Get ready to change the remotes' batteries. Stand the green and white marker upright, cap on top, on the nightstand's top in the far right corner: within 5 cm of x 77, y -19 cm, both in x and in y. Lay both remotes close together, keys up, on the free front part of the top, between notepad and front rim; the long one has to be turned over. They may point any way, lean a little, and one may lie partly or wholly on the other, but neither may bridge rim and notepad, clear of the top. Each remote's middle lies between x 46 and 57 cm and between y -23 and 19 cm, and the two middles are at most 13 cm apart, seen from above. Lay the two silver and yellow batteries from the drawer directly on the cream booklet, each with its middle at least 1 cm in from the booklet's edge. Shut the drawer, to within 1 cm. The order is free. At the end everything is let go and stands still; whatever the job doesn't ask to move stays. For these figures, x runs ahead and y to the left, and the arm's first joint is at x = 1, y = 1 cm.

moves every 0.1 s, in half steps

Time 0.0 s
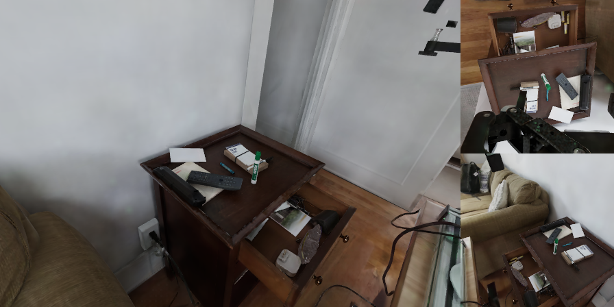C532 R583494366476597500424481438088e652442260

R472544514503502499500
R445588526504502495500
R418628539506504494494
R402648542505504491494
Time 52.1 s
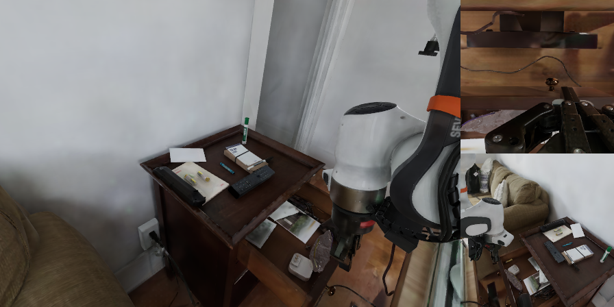C532 R572614320517597484428501430001e581442322

R557588462
R543606470
R532608479
R523608488
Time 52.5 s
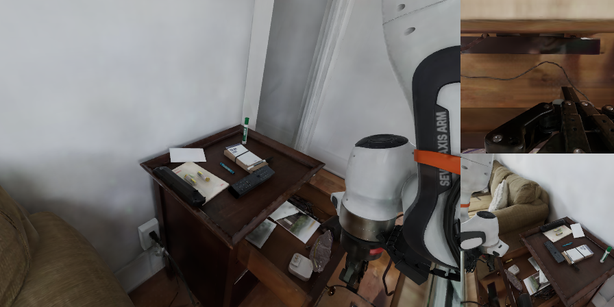C532 R578627314516597484428500430001e567459332

R516602495
R513594500
R504572508
R498552514
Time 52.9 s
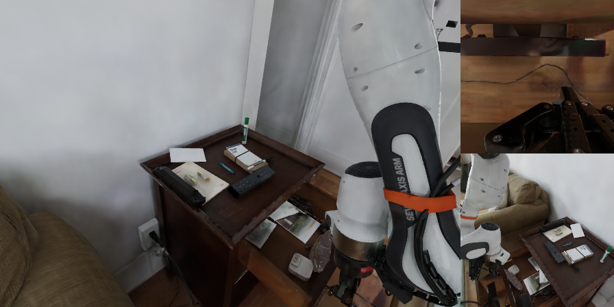C532 R579640313516597483428500431001e559475337

R496528513
R498510512
R502498507
R507492504
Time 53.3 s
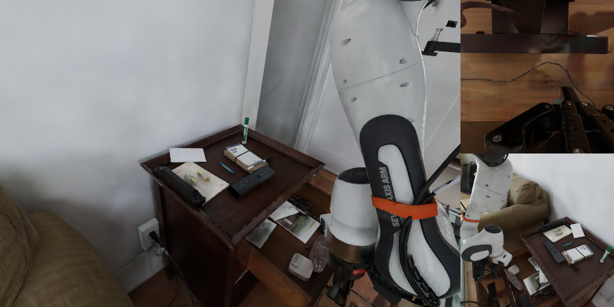C532 R577643315516597483428500430001e557478338

R508492502
R508492501
R508492501
R508492501
R508492501
R508492501
R506492500
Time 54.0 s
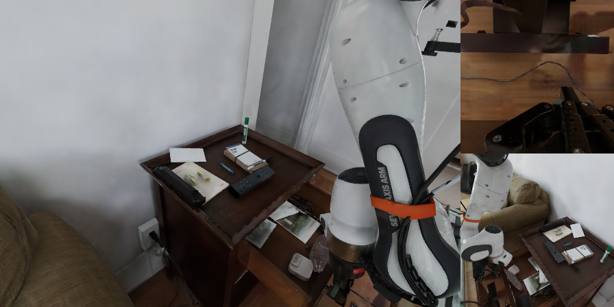C532 R578643315516597484429500430001e557478338

R505490497
R504490495
R502492494
R501492496
R501492496
R501492496
R501492496
R501492496
R501492496
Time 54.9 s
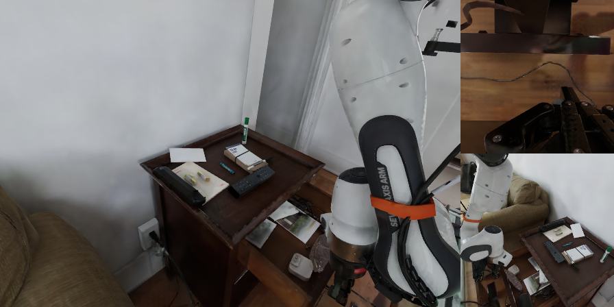C532 R578643315517597484429501430001e557478338

R501492496
R499492496
R497494497
R496494499
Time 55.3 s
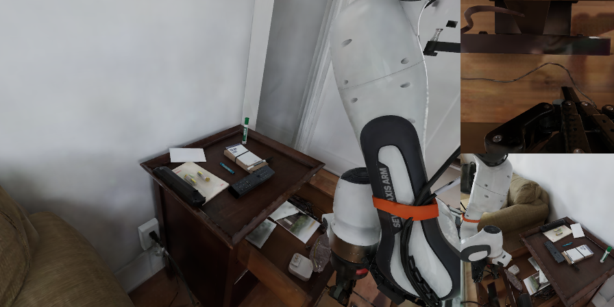C532 R579643315517597484429501430001e557478338

R496494501
R496494501
R487494506
R481494513
R474494523
R468494527
R460496538
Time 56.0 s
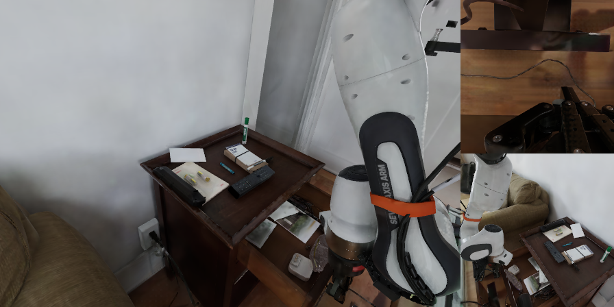C532 R577642316516597484429501429001e558477338

R450498549500502500499
R427498571508502509499
R405500591515502518499
R393500602520500521499
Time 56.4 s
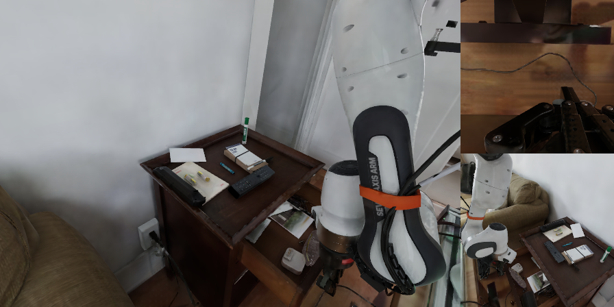C532 R572642322514598487429501430001e559475337

R387500609524500524499
R386500610525500527499
R387500609525500527499
R390502605526500525499
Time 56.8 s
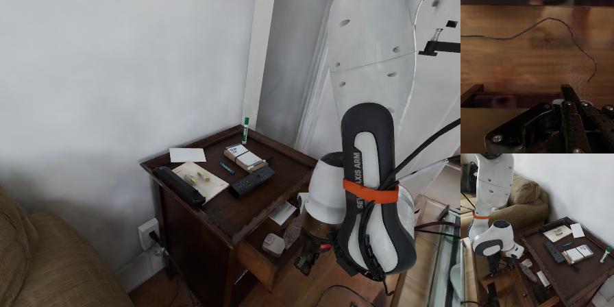C532 R559642334503600496428500430001e559475337

R393504604526498525499
R407508594522498522499
R418510583520498517499
R435512569515500513499
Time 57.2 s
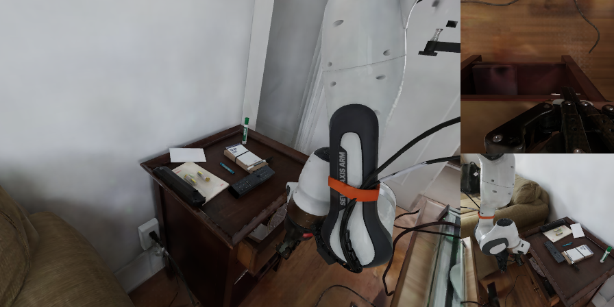C532 R548641344494600505429500430001e558476337

R445512560511500510499
R451512554510500509499
R452512552510500508499
R452512552510500508499
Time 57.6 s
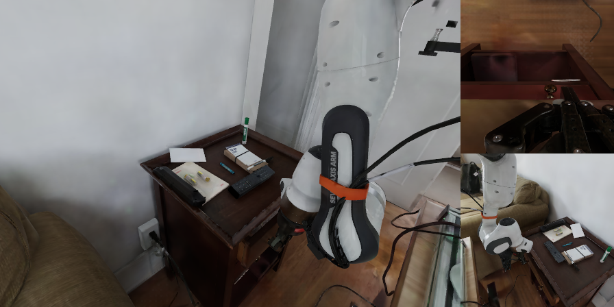C532 R544641348492599508428500430001e557477337

R452512552510498508499
R461512544508498507499
R467510538506498506499
R472510533506500506499
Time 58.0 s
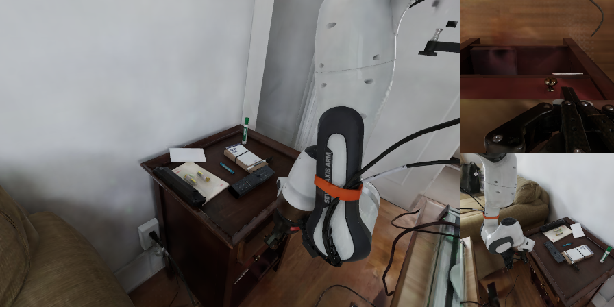C532 R541642350490599510429500430001e557478336

R472508533506500506499
R472508533506500506499
R472508533506500506499
R472508533506500506499
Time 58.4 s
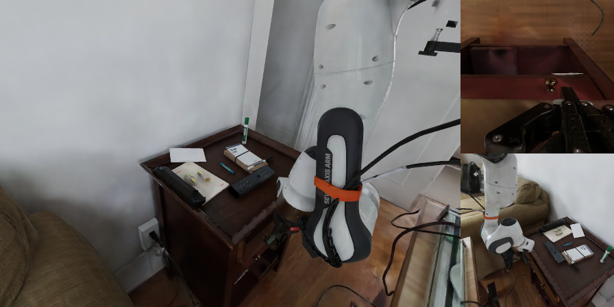C532 R541642350490599510429500430001e557478337

R472506533506500506499
R472504533505500504499
R472502533505500504499
R472500533505500504499
R472500533505500504499
R493498515502500501499
R511494497499500497499
R530488480494500494499
R548484463490500491499
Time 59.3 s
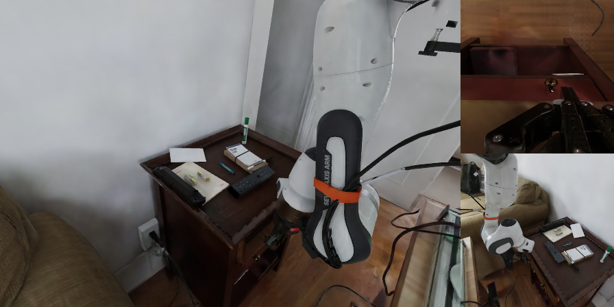C532 R542643350490599510429500430001e557478336

R553454452489500488499
R552424450489500490499
R539388452490500492499
R528362452492500493499
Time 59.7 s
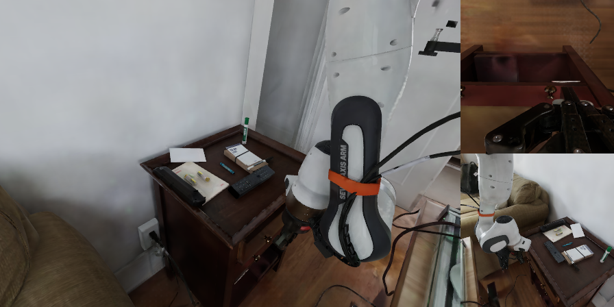C532 R546635346492599508429500430001e560470334

R516340457492500499516
R507326460491500503516
R497324465491502510531
R492326472489504513522
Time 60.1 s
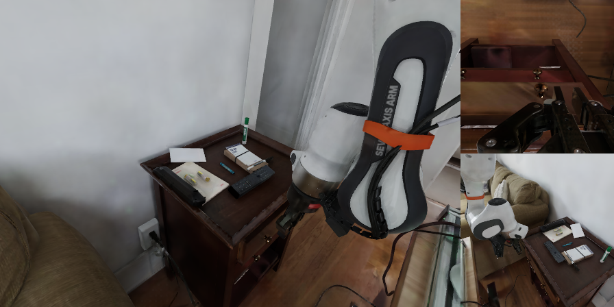C532 R542614342487599506430495429020e573451327

R472354495492504518528
R457382516494504519523
R429426544497504522522
R401464558499506523513
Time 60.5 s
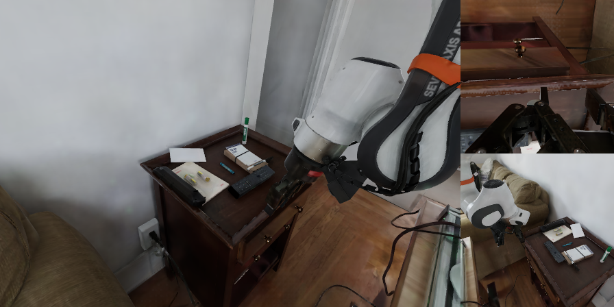C532 R532596346473596506430485430050e589440325

R375490569500506527514
R350506573498506531507
R337518574497506535514
R334526579497506535507
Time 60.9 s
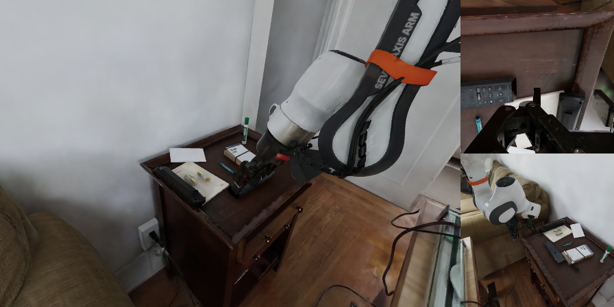C532 R511593357459591511432477431062e586445332

R343536575496504532514
R353544570496504530510
R380560552495502522506
R406572537495502515500
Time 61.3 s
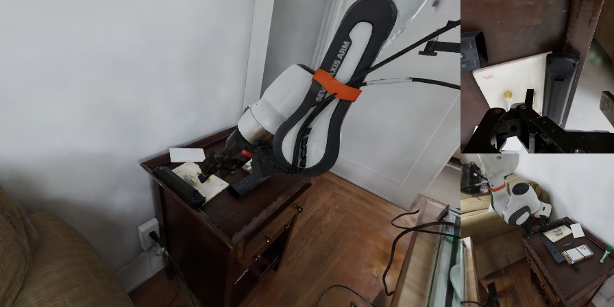C532 R492596367448584512433468432075e580456342

R439562518496500507500
R462546507
R482528503
R494516504
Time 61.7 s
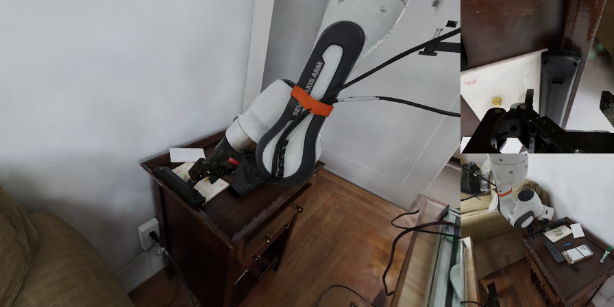C532 R486602368445583511434465433075e576464346

R501510504
R503510503
R503510503
R503510503
R504510501
R504512501
R504512501
R504512501
R504512501
R504512501
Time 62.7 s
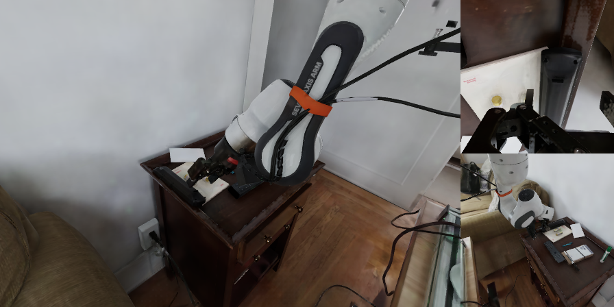C532 R485602368445583511434465433075e576464347

R504510501
R502508501
R500506500
hold
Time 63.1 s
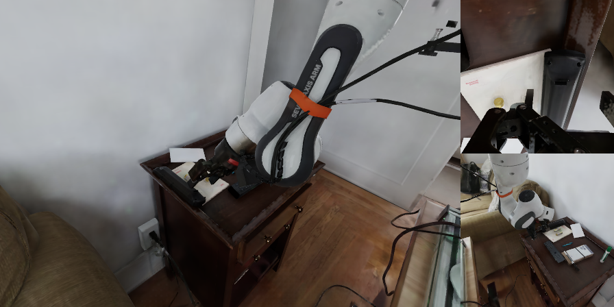C532 R486603369445583511434466433075e575465347

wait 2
R496518499
R490532499
R484546499
R477552501
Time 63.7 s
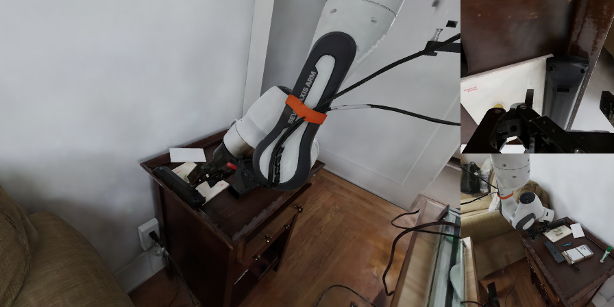C532 R485607368446584511434466433075e573468347

R472552503
R470550507
R472540510
R476532509
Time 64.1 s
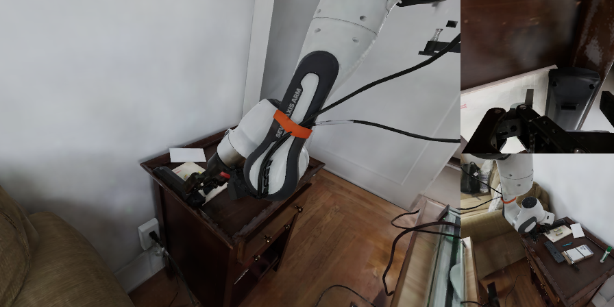C532 R481613368446584510435466432075e570474349

R482518509
R500500500500500500500
hold
hold
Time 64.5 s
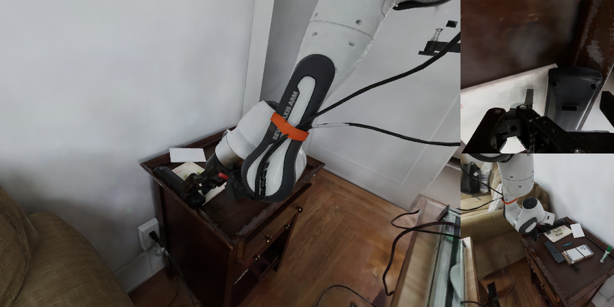C532 R481614369446583510435466432075e569475349

hold
R503500499
R503498499
R503498499500500500460
R503496499500500500460
R503496499500500500460
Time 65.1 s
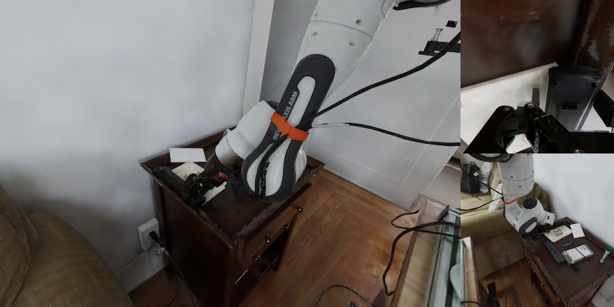C532 R480614369446583510435466432058e569475349

R503498497498500499460
R503498497498500499460
R503498497498500499460
R503498497498500499460
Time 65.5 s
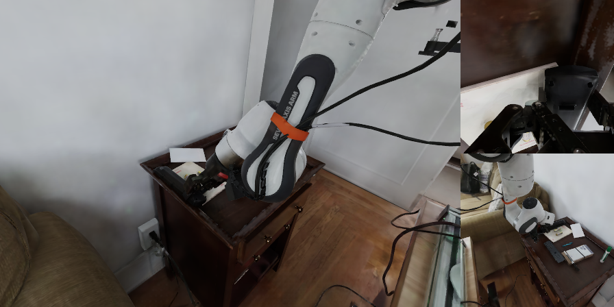C532 R480614369446583510435466432051e569475349

R503498497498500499460
R503498497
R503498497
R503498497
R503498497
R503498497
R503498497
R501498496
hold
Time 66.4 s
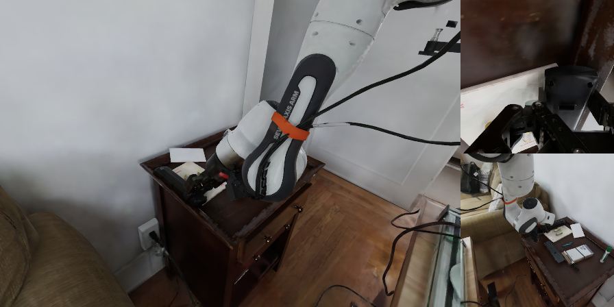C532 R481614369446583510435466432051e570475349

hold
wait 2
R509462497
R518426495
R544396502502494488490
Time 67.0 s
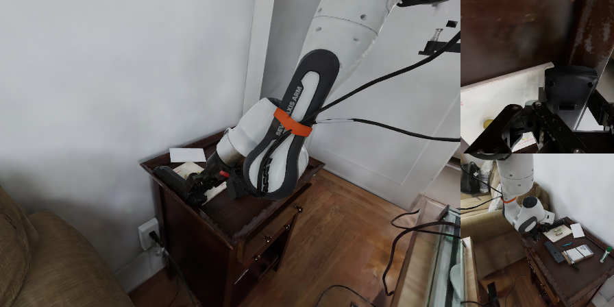C532 R481612368446583509435465432051e571474349

R568374511503488478490
R607370526507478458490
R638370536508468442490
R650374544511462432490
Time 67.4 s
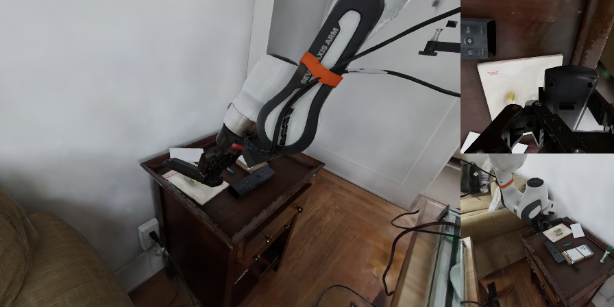C532 R494596371464593503438479424051e583454342

R647374547513458428490
R629382544513456428490
R607388539512454430490
R582398539510454432490
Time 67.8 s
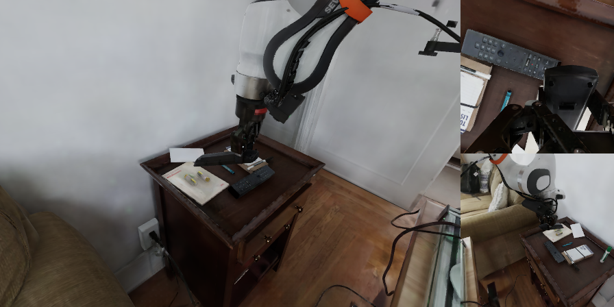C532 R518581377503600504454505411051e593441330

R564406542509454434490
R546414540509454434490
R536422539507454433490
R522432535507454433490
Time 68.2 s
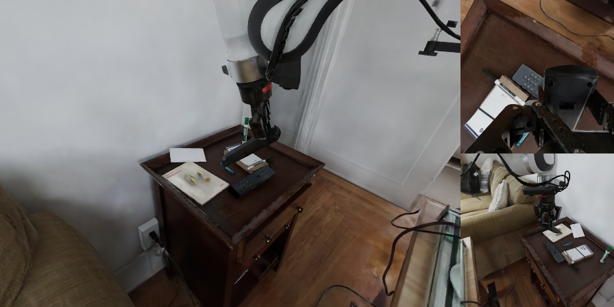C532 R531568382539591513480522404051e591439326

R510444533505454432490
R500464527503454432490
R493478521501454431490
R489496515501456431490
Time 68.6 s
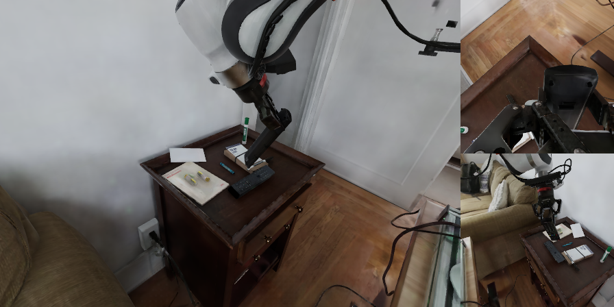C532 R538559385565571528512527404051e584443327

R486508510502456429490
R486526504502456429490
R486540498501456427490
R487556487501456427490
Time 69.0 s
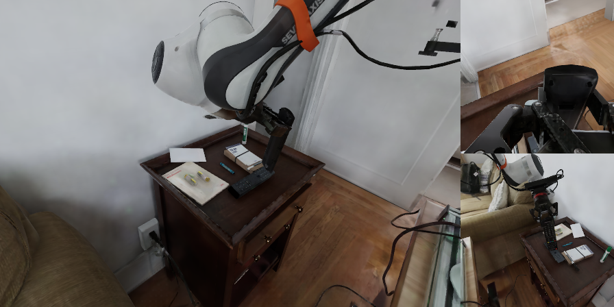C532 R540560385578542546542519411051e572452329

R489568482503456427490
R483570475502462435490
R476568471501468446490
R462558469501480465490
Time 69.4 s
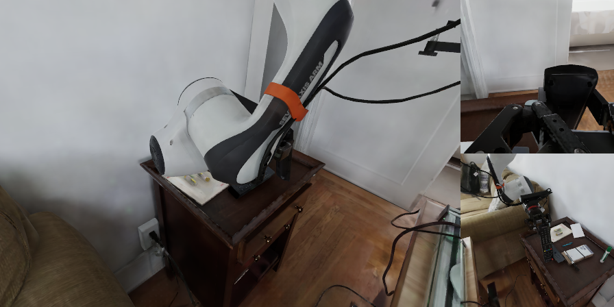C532 R541569381577516562562504422051e560464329

R447546468500490481490
R438540470499496491490
R435536468
R438538465
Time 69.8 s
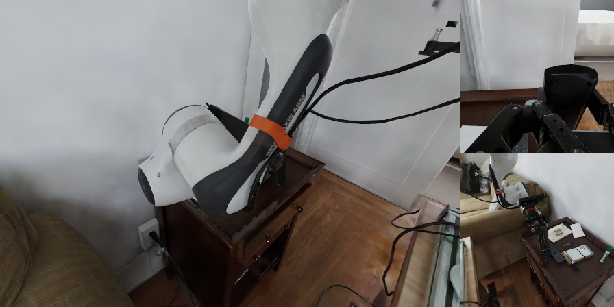C532 R535573377575512565565502424051e554471327

R440542459
R438548452491502503490
R436552446486504510490
R432558438477504518490
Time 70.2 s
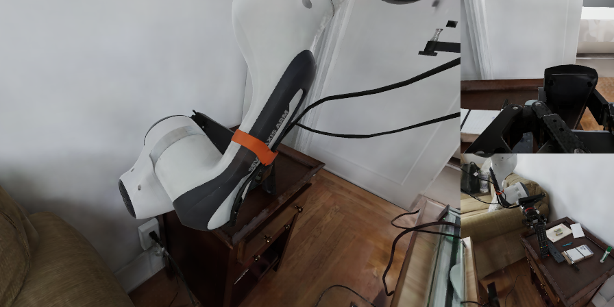C532 R529576373574513566566502425051e551476325

R427566432471504524490
R425580432467504531490
R424596429460504538490
R427614432456504545490
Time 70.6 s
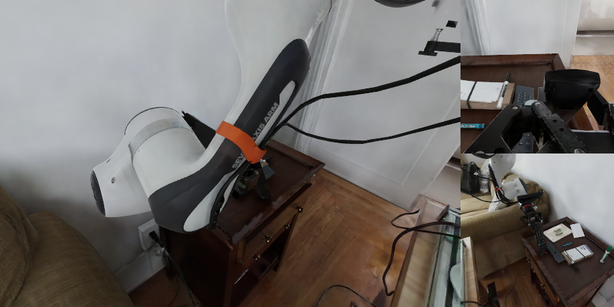C532 R519582365572529563566502425051e551476324

R434626437454504546490
R446636445453504548490
R458640453453504548490
R472636457457506543490
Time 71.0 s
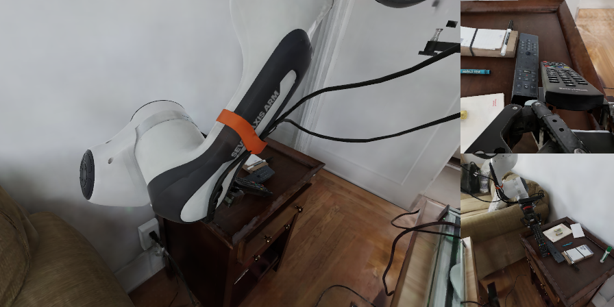C532 R511596361563554556566501425051e552475327

R480628458462506540490
R484612459468506534490
R486598460471506531490
R487586462475504526490
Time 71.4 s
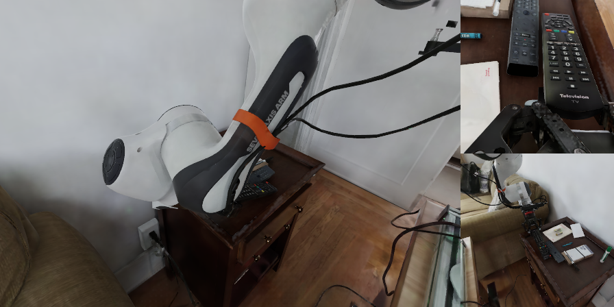C532 R510607360556567549566500425051e555475332

R488578465478504522490
R489562469484504518490
R488548471487504513490
R486538472490502511490
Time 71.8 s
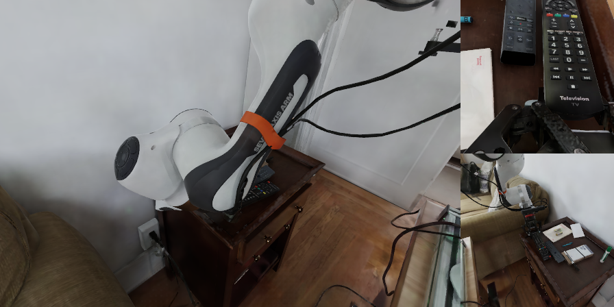C532 R511613359552573544565499424051e556476334

R484534472492502510490
R484532472492502510490
R485532474492502510490
R485532474492502510490
R485532474492502510490
R485532474492502510517
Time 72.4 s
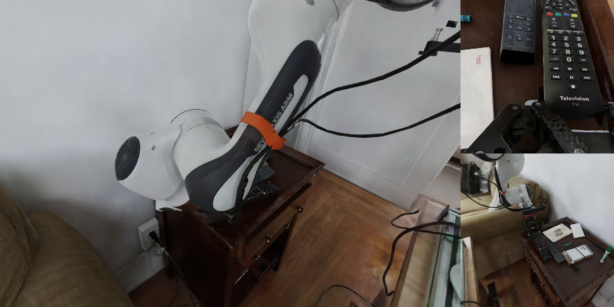C532 R510613358552574544565499424051e556476334

R485530474492502510517
R487526477493502508517
R490518484496502505513
R488486486
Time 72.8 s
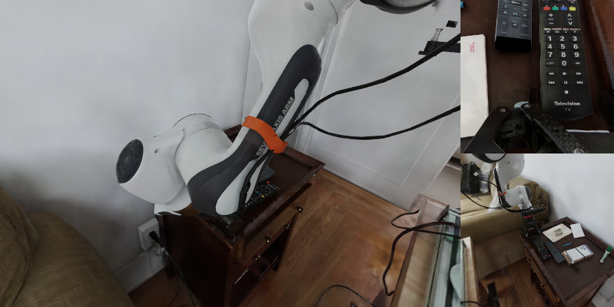C532 R509616356550576542565500424068e556476335

R480456483
R478426482
R480398483
R491368482498502499500
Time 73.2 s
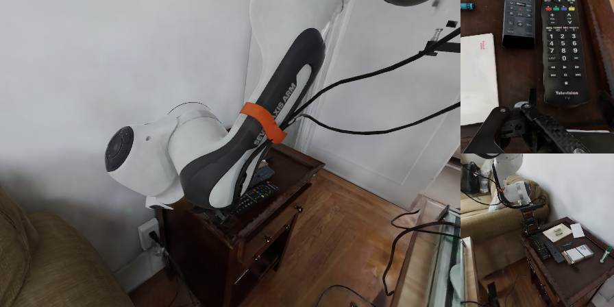C532 R505609354547578541564502423068e558472333

R502350482494500500500
R514342471487496508511
R524340464480494517511
R534342454474490523518
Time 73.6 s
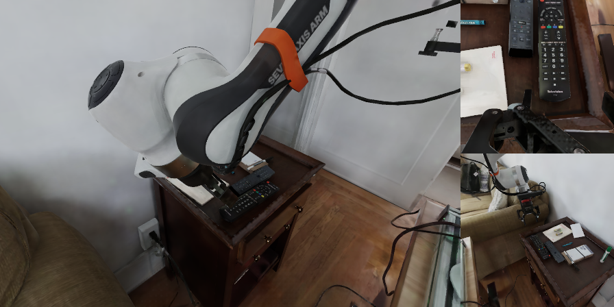C532 R503589350543583536564501423079e567458330

R537346451469490530510
R536388466478490522508
R531428481489492513500
R523466488496494505500
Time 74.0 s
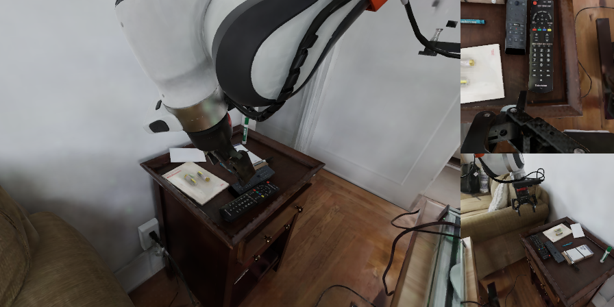C532 R507574346533590530567501425088e581443323

R511490485495496503500
R501496485493498502500
R495494490493498502500
R494490492493498502500
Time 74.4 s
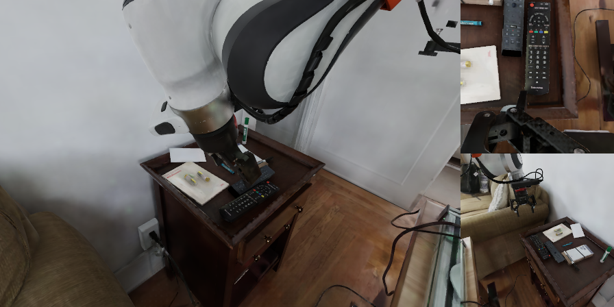C532 R509574345533590530567501426088e582442322

R492490493495498503500
R492490493495498503500
R492490493495498503500
R492490493495498503500
R492490493495498503500
R494490494
R497490497
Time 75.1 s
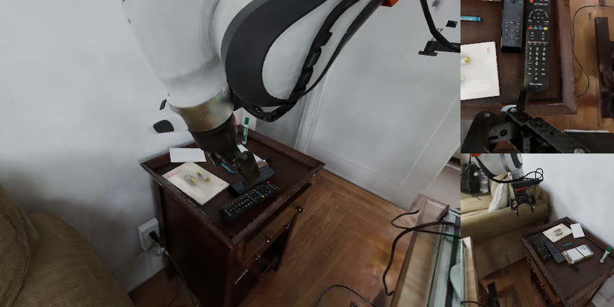C532 R508574344532590529568500426088e582442322

R498492499
R500496500
hold
hold
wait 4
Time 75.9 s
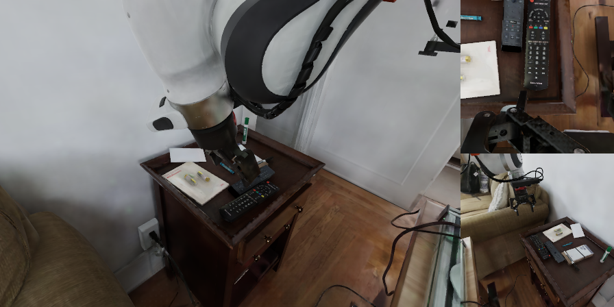C532 R508573344531591528568500426088e583441321

hold
hold
hold
hold
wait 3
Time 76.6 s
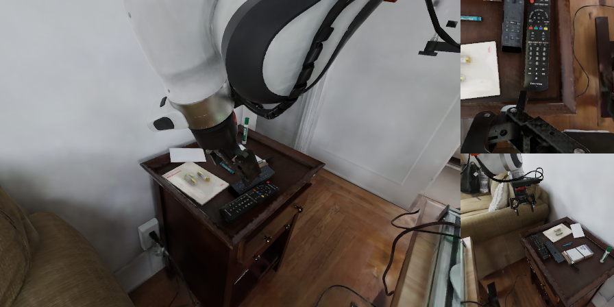C532 R508573344531591529568500427088e583441321

done
